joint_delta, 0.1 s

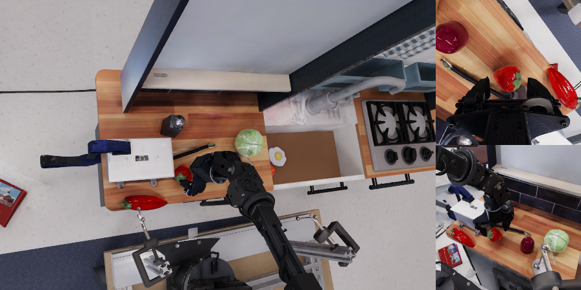R joints -6 -8 51 10 42 -62, 208 -6 166, 10 11 -99, -75 66 0, 48. Camera 158 247 800, 15 -43 -89, -10 -90 42

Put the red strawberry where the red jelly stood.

R504529509497463498499
